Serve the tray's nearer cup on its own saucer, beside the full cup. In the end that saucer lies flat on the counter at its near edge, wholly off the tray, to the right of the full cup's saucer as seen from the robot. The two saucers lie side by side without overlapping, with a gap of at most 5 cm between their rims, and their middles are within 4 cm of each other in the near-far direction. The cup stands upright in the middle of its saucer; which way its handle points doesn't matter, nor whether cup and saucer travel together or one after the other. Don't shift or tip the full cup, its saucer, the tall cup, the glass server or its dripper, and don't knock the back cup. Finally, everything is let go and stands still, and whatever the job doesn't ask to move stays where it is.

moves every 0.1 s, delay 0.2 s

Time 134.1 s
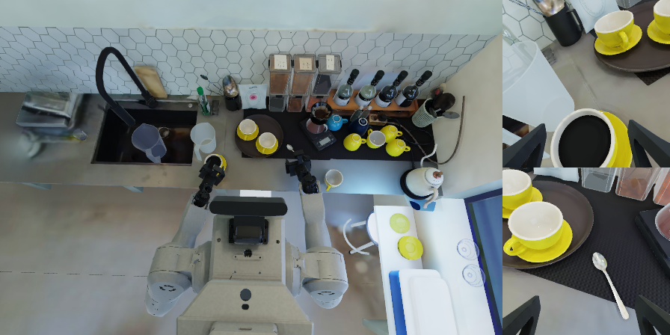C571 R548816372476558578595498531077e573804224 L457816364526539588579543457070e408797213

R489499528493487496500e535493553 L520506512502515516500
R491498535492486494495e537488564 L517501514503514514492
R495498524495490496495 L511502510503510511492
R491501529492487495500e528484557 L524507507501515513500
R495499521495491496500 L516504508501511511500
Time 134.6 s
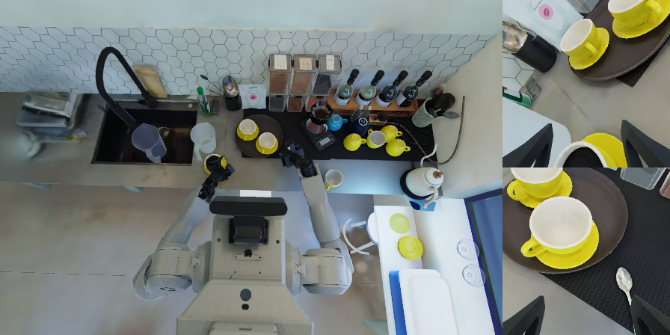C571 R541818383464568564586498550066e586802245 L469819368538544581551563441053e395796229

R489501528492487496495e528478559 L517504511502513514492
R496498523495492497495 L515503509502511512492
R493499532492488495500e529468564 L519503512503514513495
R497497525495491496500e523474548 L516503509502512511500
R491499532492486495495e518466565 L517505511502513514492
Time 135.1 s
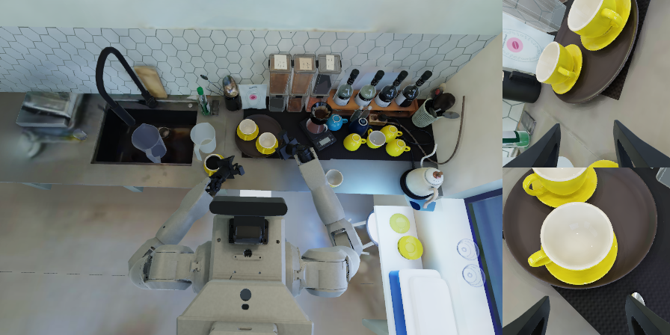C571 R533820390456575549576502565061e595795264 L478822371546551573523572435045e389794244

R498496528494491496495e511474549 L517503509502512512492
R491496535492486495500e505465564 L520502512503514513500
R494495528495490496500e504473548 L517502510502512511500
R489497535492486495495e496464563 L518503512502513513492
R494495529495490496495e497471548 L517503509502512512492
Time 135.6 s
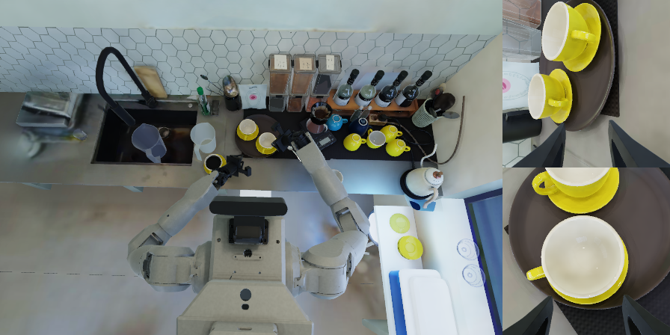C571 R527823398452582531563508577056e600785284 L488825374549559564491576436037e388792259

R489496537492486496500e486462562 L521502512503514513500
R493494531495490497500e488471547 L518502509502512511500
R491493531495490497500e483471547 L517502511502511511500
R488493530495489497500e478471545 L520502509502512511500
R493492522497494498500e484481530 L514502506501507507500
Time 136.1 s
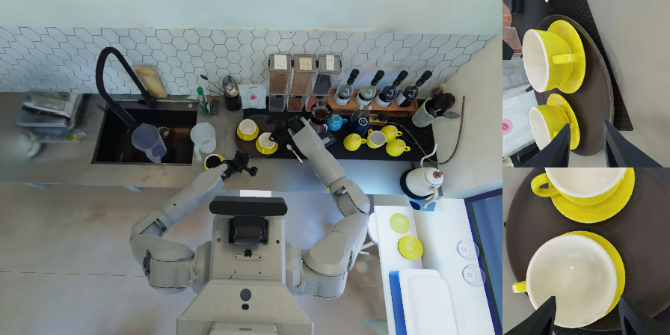C571 R523825407452587513549515586051e598774302 L495827378547568556461573444028e390790273

R498490515 L506498504
R500493506
R504500502 L501503497
R504500502 L501503497
R503500501 L500503497
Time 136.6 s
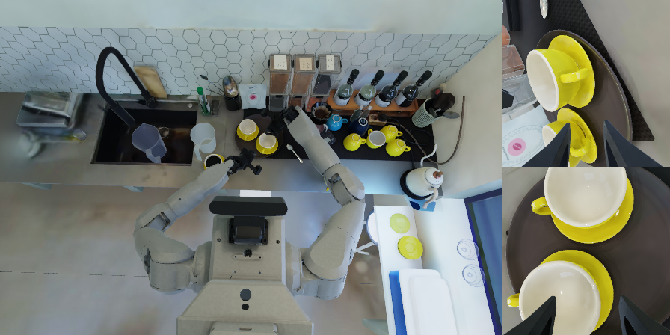C571 R520822413452587508544516588051e594769311 L500827380547570553453571448028e392789279

R502500500 L500502498
L500502498
hold
hold
hold
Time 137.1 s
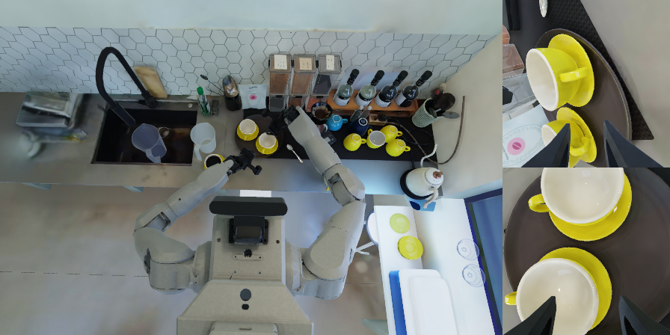C571 R520822413452587508544516588051e594769311 L500827380547570553453571448028e392789279

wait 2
R500506501
R500512501
R499521501
R497527499
R494527497
R494524495
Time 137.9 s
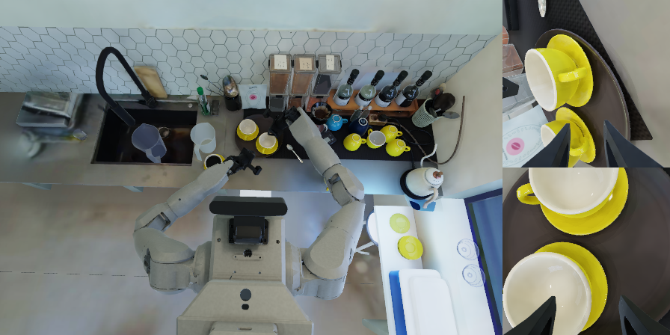C571 R522829414452588509545516588051e593770311 L500827380547570553453571448028e392789279

R496518497
R497513498
R498506500501499500460
R498502500501499500460
R498500501500500500464
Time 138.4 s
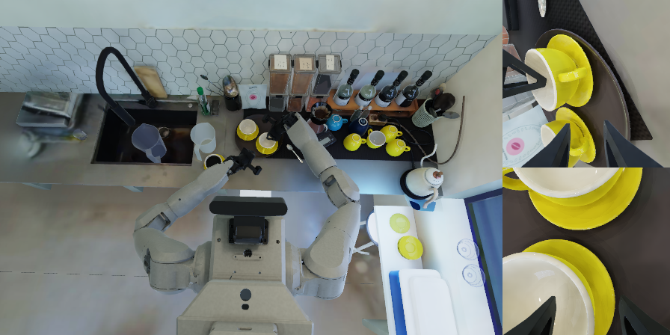C571 R521837412452588508544516588037e590773310 L500827380547570553453571448028e392789279

R498500501500500500485
R499501501501500499492
R499501502501500499492
R499501502501500500492
R500494501
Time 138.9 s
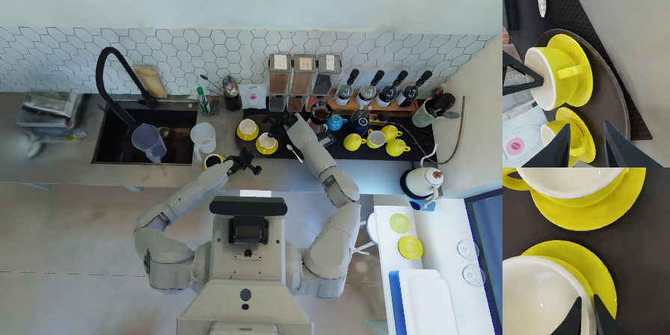C571 R521837412452587508544516588009e590773310 L500827380547570553453571448028e392789279

R500488500
R502478501
R502468502
R513462509 L503505504
R523454521 L506511509
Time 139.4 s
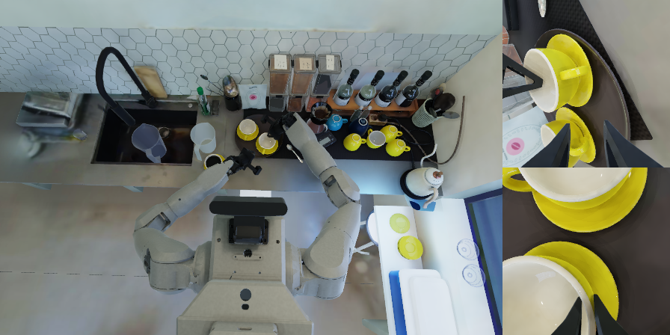C571 R520835410454589507544516588009e591771310 L500827380547570553453571448028e393790279

R525459523 L512520516
R522468520 L519525519
R510482509 L519518519
R502491502 L514512516
R497494499 L508504510
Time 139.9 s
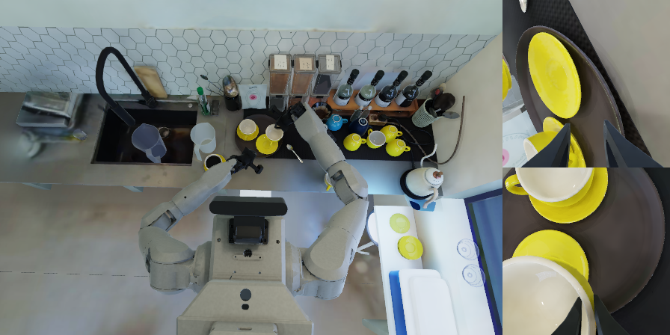C571 R532821418455589509545514588009e596765313 L503839385546572553453570446028e398792281

R496493499 L504499504
R496493500 L501498502
R497494501 L501498502
R498495501 L500498502
R499496501 L501498502
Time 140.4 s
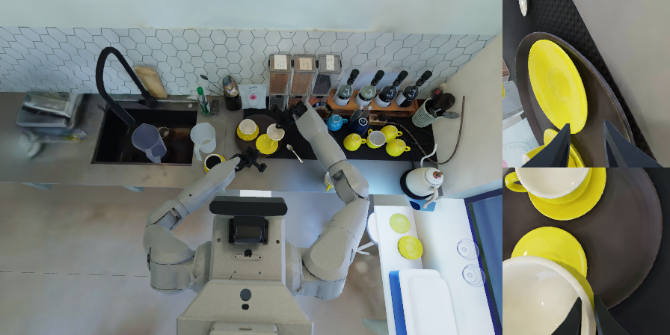C571 R531821417454588508545515588009e597765313 L506840387546571553454570446028e403793283

R499497501 L500498502
R500498501 L500499502
hold
hold
hold
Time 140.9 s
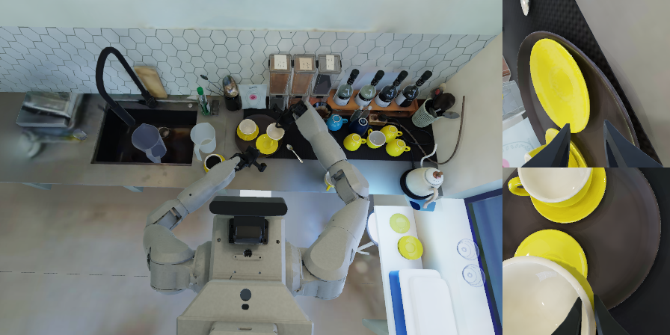C571 R531820418453588508544515588009e597764313 L506839388546571553453570446028e403793283

hold
L502502502
L504504504
L506509507
L510511508
L511509507
L509507507
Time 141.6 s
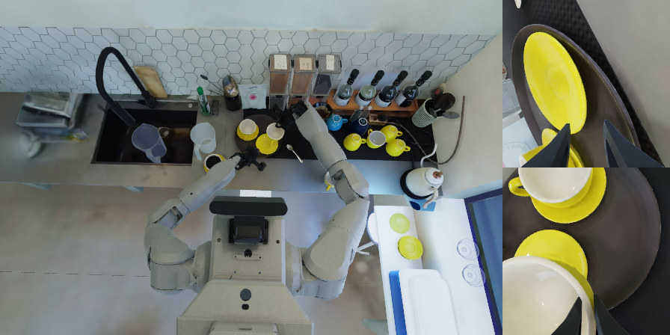C571 R531820418453588508544515588009e597764313 L506843390546571553453570446028e405793284

L508505508
L507505508
L507504505
L506503503
L504502502500501499472
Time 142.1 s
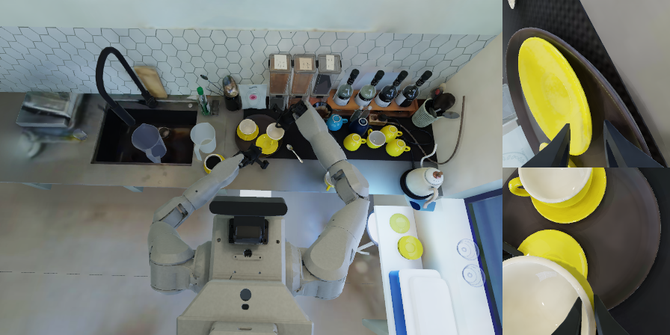C571 R531820418453588508544515588009e597764313 L510846394546571553453570446028e409794287

L502502500500500500472
L500501499500500500485
L498505497498500501492
L499504497498500501492
L499504497498499501492
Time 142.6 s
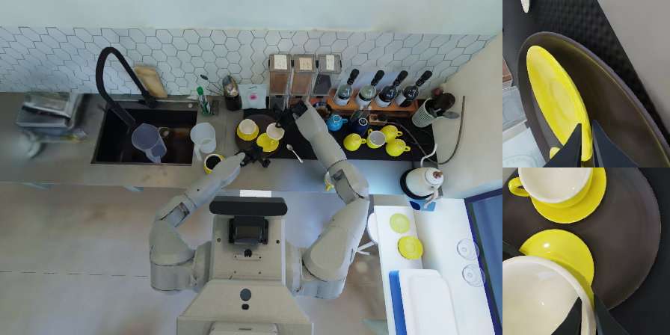C571 R531820418453588508544515588009e597764313 L512844395548569554454573449009e411794288

L498502498501500499492
L499500498504500497492
L500495498508500493492
L499492496509500491493
L498486496510500491494
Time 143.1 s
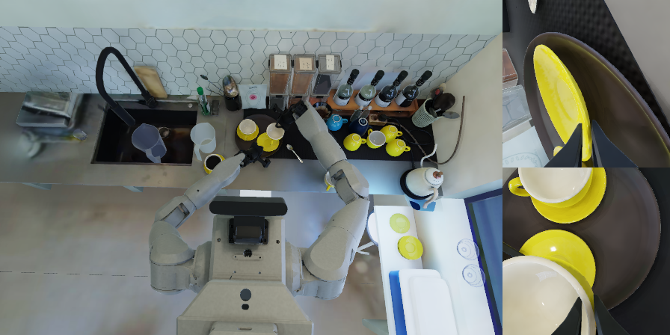C571 R531820418453588508544515588009e597764313 L512843396551563558458577453007e410794286

L499480496510500491495
L501478498509500492496
L500481499507500494500
L502485501505501496500
L502488502503501497500
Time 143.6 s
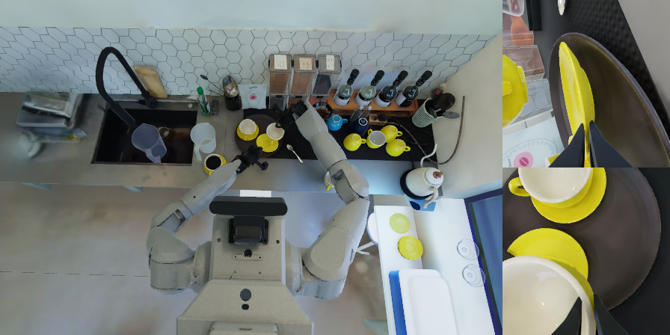C571 R531820418453588508544516588009e597764313 L511839393557550565468587462004e406796280

L502488504503500498497
L502488505503500498497
L503489504503500498497
L503489504503500498497
L502491503
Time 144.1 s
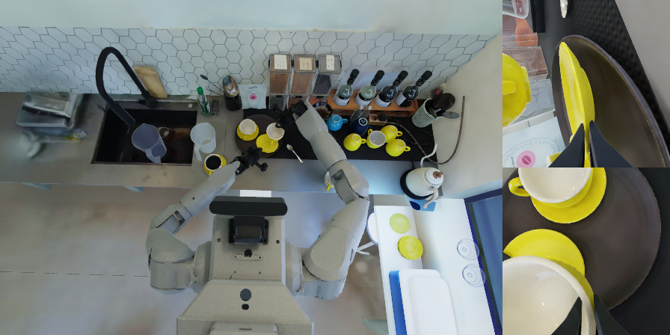C571 R531820418453588508544516588009e597764313 L511838393558548565468588464004e406796279

L501495502
L501497501
L500498501
hold
L496498495500499500497
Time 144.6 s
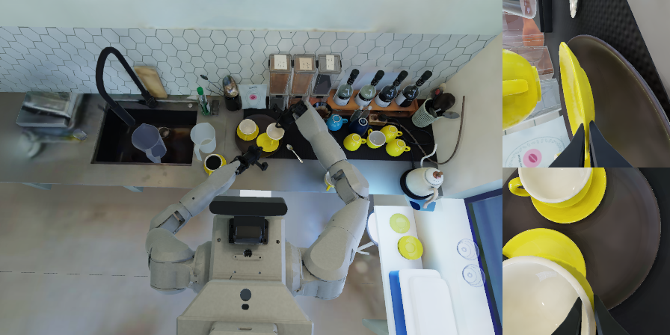C571 R531820418453588508544516588009e597764313 L512836393559547566469589465004e405796278

L491498490500498500497
L484500480500496500497
L477505473500494500497
L471508461500493500497
L468508455500492499497
L465507454500492499497
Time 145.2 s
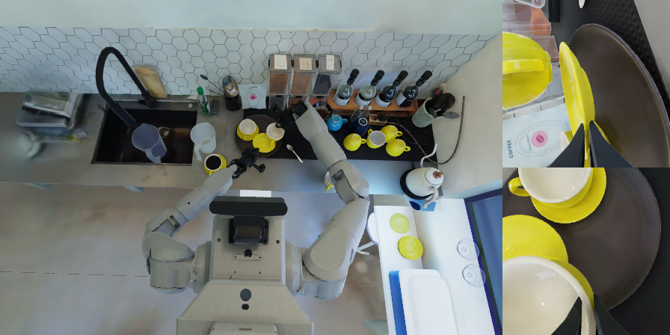C571 R531820418453588508544516588009e597764313 L504833386554544572473590466004e398795270

L464509454500492500497
L465510454500492500497
L466510454501491499497
L468516455501491499497
L469522456501492499497
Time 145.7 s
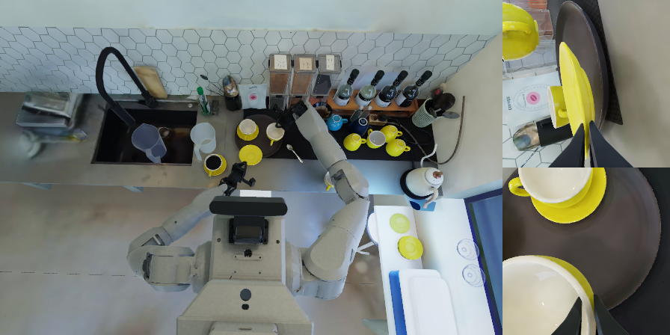C571 R531820418453588508544516588009e597764313 L486833367543539581482592466004e386792250

L480531468501496499497
Re503495502 L490535480501499499497
R493501493499500499492e504498500 L496530492
R487498489 L499522497
R476501477500500498492 L502512498
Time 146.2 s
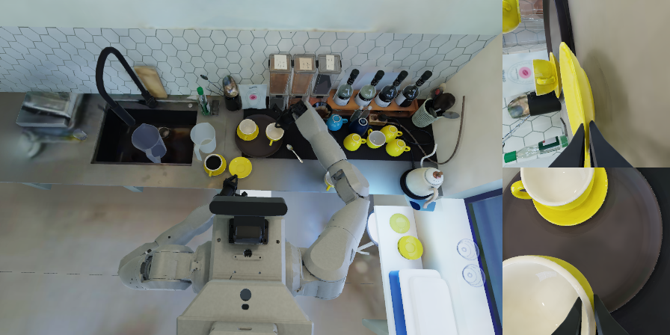C571 R529820417453588507544516588009e597765313 L476845355537536586485593467004e382789237

R468505467499500498492 L501512497
R464508461498499498492 L501510496499500500514
R464512459497499498492 L501508496499500501511
R465513462 L498506491498500501509
R464510464499499499492 L496504486
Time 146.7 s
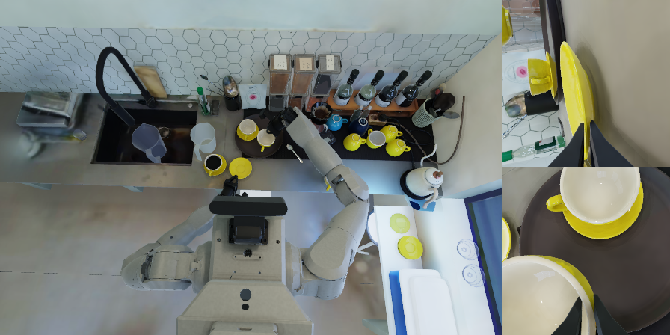C571 R515820404456589507545515588009e598766311 L477846356538533586486594470014e383790236

R468504470e515464520 L493501478497500501500
R474499477e509473516 L490497472496500501500
R473501478 L490486474490502504507
R470508473 L491476479485504507507
R469517468e490505503 L492464484484505507511
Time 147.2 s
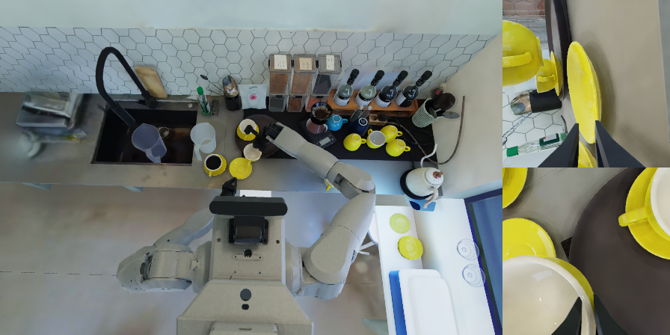C571 R499825390457590507545515588009e601760314 L475842348538538584484592465016e378786234

R466522462e488506503 L492460489485505507507
R472516469 L493470491488504506507
R478508481 L495479492491503505500
R490502493e496498504 L496494494494501503500
R497503496e499494505 L498502496497500501500
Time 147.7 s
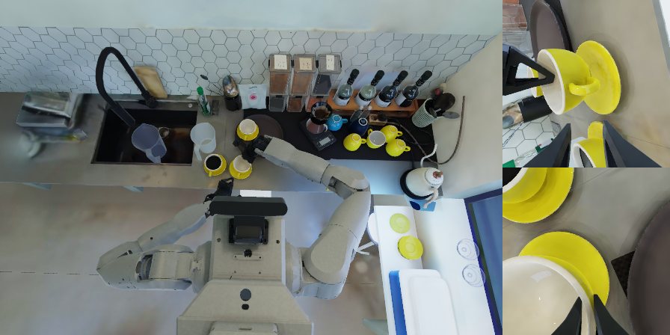C571 R485832376457590505545516588009e598762315 L471824344538559571471581449029e366776239

L499507495
L499508495
L499508495
L499505496
L500503498
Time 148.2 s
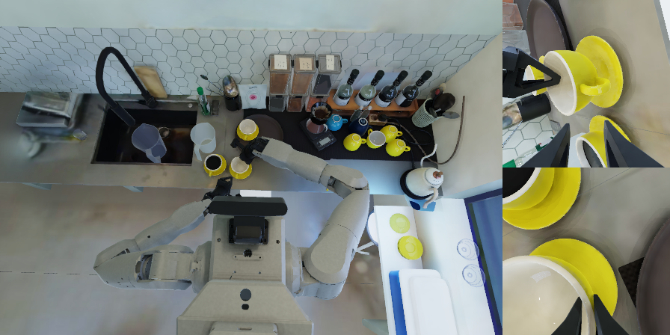C571 R484833375457590506545516588009e597761316 L471823344538560570470580448029e365775241

L500502498
L500502499
L500502499
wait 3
R499506501497500499492
R499511502494500498492
R499514503496500498492
R498512502498500500492e494487513
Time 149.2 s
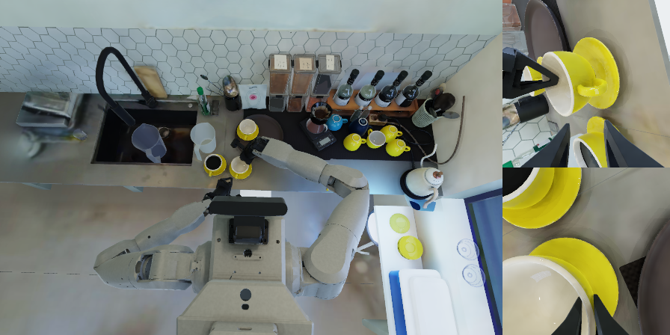C571 R484835375458591502545519587009e596760317 L471824344538561570470579447029e365775240

R497509499e498484513
R499503504
R500500505
R501502501
R501502500
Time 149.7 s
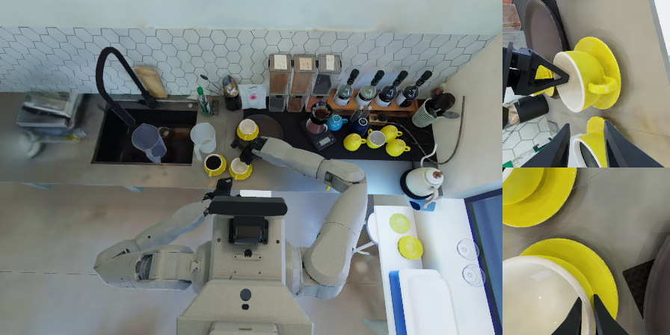C571 R484839376457590500545521587009e594757320 L471824344538561570470579447029e365775240

R501502500
R501502500
R501502500
hold
hold
R500501500500500499522
R500501500500500499522
R500501499500500500518
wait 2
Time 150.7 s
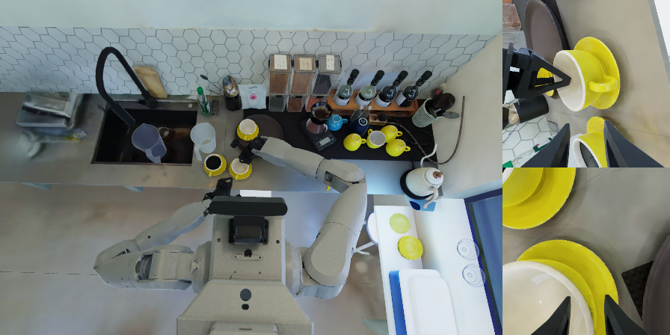C571 R483839376457590500545521587029e594757321 L471824344538561570470579447029e365775240

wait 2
R500491501500500500506
R501482503500500500506
R504464502500500500508
R509450504501501500506e519471508
R512453503e521467508
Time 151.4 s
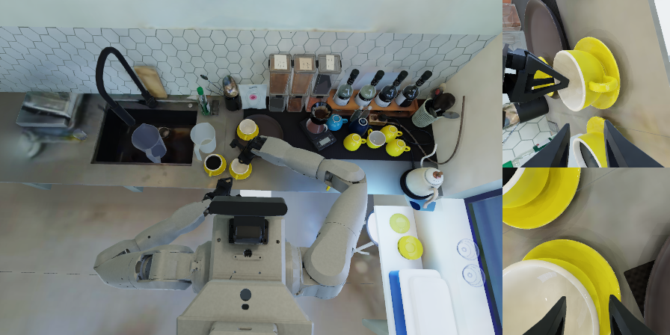C571 R483834375458591499544522587036e595755321 L471824344538561570470579447029e365775240

R513460506
R508479502
R504497498
R502504495e501497501
R501503496
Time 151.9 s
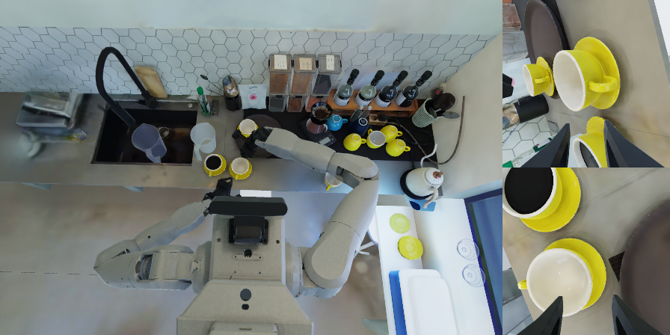C571 R487817378458591503546519587039e602745323 L471824344538561570470579447029e365775240

hold
R499497501
R499497501
hold
hold
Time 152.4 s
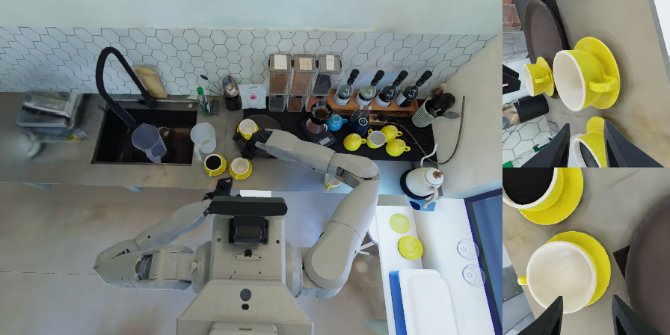C571 R488819376458591501546520587039e602745323 L471824344538561570470579447029e365775240

hold
hold
hold
hold
hold
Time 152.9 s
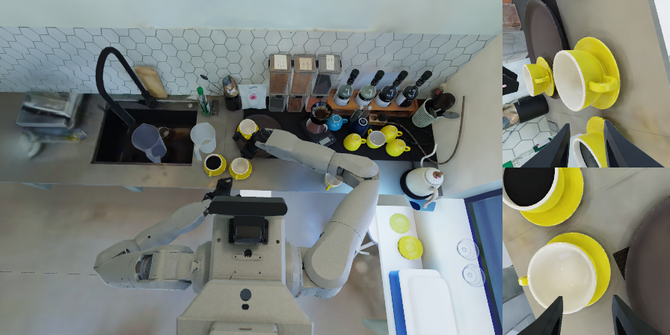C571 R488818376458591501546520587039e602745323 L471824344538561570470579447029e365775240

hold
hold
hold
hold
hold
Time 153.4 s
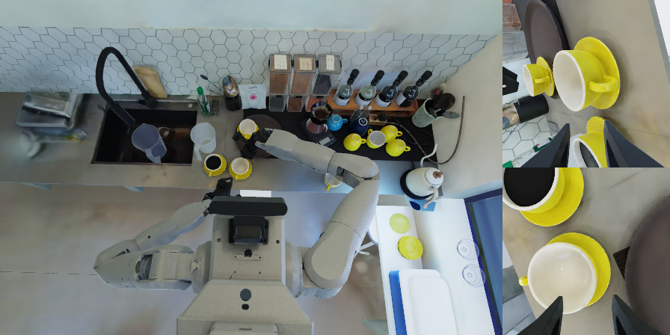C571 R488818376458591501546520587039e602745323 L471824344538561570470579447029e365775240

hold
hold
hold
hold
hold
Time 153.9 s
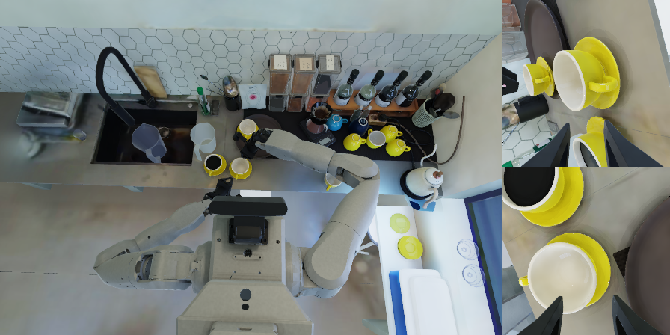C571 R488818376458591501546520587039e602745323 L471824344538561570470579447029e365775240

done
